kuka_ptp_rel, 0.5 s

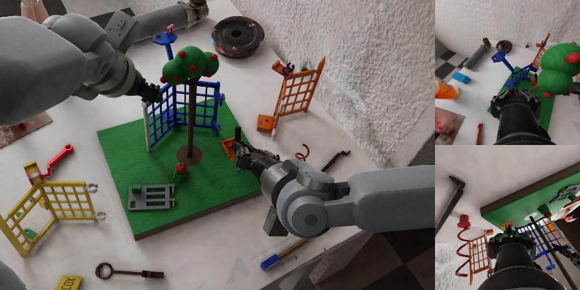R joints -25 51 -56 105 -95 -22 -63, 542 -128 59, 84 -2 -54, 22 92 32, 14. L joints 142 68 -70 -73 -104 19 20, 641 15 161, 30 -49 -82, -85 -53 1, 6. Camera 66 184 845, 51 -28 -81, -38 -92 8

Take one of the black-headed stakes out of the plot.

R: PTP_REL {A1 0.23, A2 -0.32, A3 0.08, A4 0.80, A5 0.07, A6 0.20, A7 -0.52}
R: GRIP(0.0)
L: PTP_REL {A1 0.07, A2 0.15, A3 0.00, A4 0.47, A5 -0.04, A6 0.13, A7 0.41}
L: GRIP(11.4)
